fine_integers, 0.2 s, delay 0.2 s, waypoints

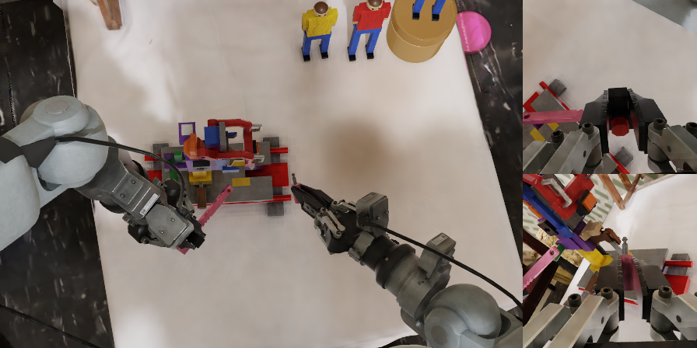R 359 -91 153, 80 51 -31, 29 -79 -53, 12. L 323 73 177, -31 -35 -88, -59 80 -11, 16. Camera 107 33 1359, 23 -6 -97, -25 -97 0
35893,-9053,15255,-21293,340,-12911,1226,32347,7297,17684,8123,-25781,3504,1576

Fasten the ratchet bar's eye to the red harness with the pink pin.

35961,-9137,15303,-21337,353,-12796,0,33732,6054,18490,5189,-28542,2853,0
